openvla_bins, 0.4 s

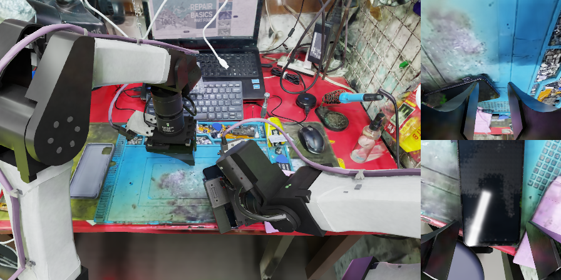R 65 146 590, -21 10 97, 93 -30 23, 87. L -49 35 654, 0 68 74, 6 -74 67, 38. Camera 558, 0 -67 -75

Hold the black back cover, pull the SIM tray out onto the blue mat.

128 128 128 129 128 129 255 128 128 128 128 128 128 110
